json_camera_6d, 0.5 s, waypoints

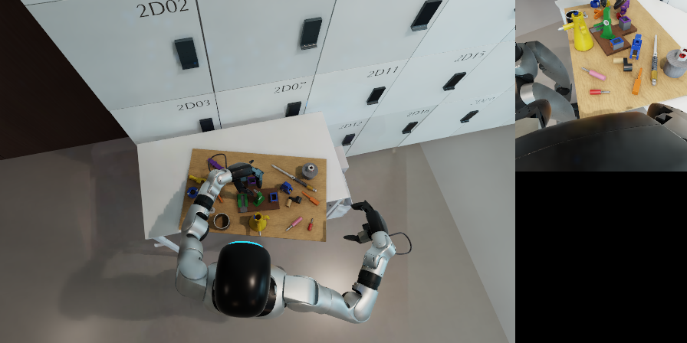R 303 164 1039, -80 1 60, 31 -85 42, 95, tips -32 27 135, -36 137 126, -55 42 57. L -8 65 1127, 59 77 24, 73 -63 25, 26, tips 26 65 128, 31 100 127, 56 43 50. Camera 1181, 1 -36 -93
{"right": {"position": [0.303, 0.164, 1.039], "rotation": [-0.518, -0.519, -0.680, 0.307, -0.855, 0.418], "gripper": 0.095, "thumb": [-0.032, 0.027, 0.135], "index": [-0.036, 0.137, 0.126], "middle": [-0.055, 0.042, 0.057]}, "left": {"position": [-0.008, 0.065, 1.127], "rotation": [-0.348, -0.028, 0.937, 0.730, -0.635, 0.253], "gripper": 0.026, "thumb": [0.026, 0.065, 0.128], "index": [0.031, 0.100, 0.127], "middle": [0.056, 0.043, 0.050]}}

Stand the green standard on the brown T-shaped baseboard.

{"right": {"position": [0.303, 0.164, 1.039], "rotation": [-0.518, -0.518, -0.681, 0.307, -0.856, 0.417], "gripper": 0.095, "thumb": [-0.032, 0.027, 0.135], "index": [-0.036, 0.137, 0.126], "middle": [-0.055, 0.042, 0.057]}, "left": {"position": [0.007, 0.085, 1.133], "rotation": [-0.364, -0.010, 0.931, 0.703, -0.660, 0.267], "gripper": 0.032, "thumb": [0.026, 0.065, 0.128], "index": [0.031, 0.100, 0.127], "middle": [0.056, 0.043, 0.050]}}
